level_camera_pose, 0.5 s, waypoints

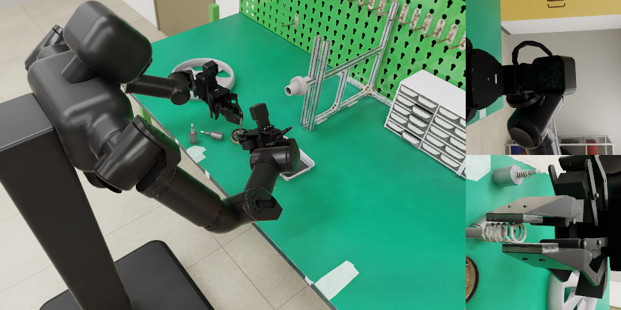R 32 945 1038, -53 45 72, 80 0 59, 21. L 24 869 1047, 60 -2 -80, -80 0 -60, 11. Camera 1059, 0 71 71, 100 0 0
R508736510447545572580500559021 L506717512560498420420500440011

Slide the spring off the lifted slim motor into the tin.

R521739505448556565571485569000 L500715520567510427427494432000
